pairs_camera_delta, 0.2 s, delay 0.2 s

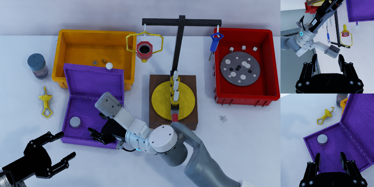R -113 82 1038, -68 -13 72, 54 -75 37, 45. L -172 120 870, 81 -43 40, -54 -82 20, 48. Camera 1056, 0 -44 -90

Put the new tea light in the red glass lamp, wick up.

R: position x=-25 y=+1 z=+7 rotation rx=-0.6 ry=+1.4 rz=-0.8 grip=+1 | L: position x=+0 y=+1 z=+1 rotation rx=-0.2 ry=+0.0 rz=+0.1 grip=+1
